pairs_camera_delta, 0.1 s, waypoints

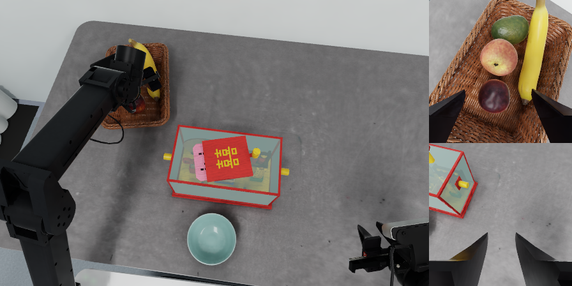R 302 168 530, -9 -30 95, 99 -13 5, 35. L -234 -145 771, -22 -17 96, 88 -47 12, 87. Camera 765, 0 -38 -92

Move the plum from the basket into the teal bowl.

R: position x=+1 y=+0 z=+0 rotation rx=+0.0 ry=+0.0 rz=+0.1 grip=+1 | L: position x=+3 y=+11 z=-5 rotation rx=-2.3 ry=+0.0 rz=+2.1 grip=+1
